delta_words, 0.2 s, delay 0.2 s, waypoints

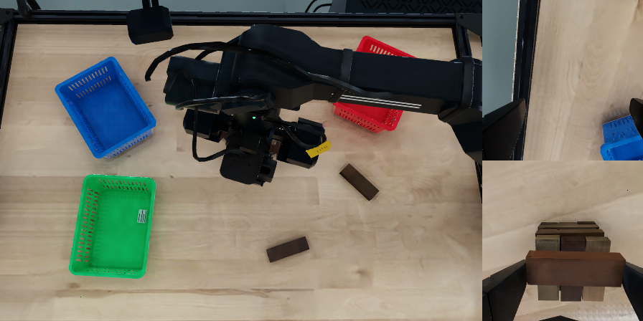R 32 607 208, 0 100 0, -96 0 29, 68. L -132 596 430, 2 100 1, 19 1 -98, 79. Camera 708, 3 96 29, 100 -3 0

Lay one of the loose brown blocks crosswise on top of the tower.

R away 1 tipaway 0 close 10 L right 0 tipaway 0 open 1
